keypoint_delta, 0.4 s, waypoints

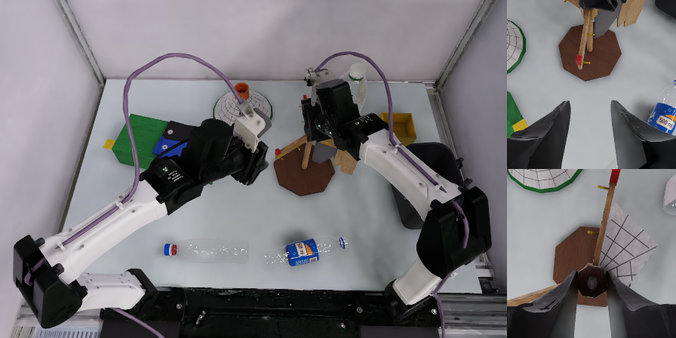R 143 773 583, -23 64 73, 95 0 30, 29. L 6 703 451, 66 43 62, 68 0 -73, 36. Camera 983, -1 86 51, 100 1 0

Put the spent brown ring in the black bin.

R501477498529504505474504488 L500500500497500503503500497
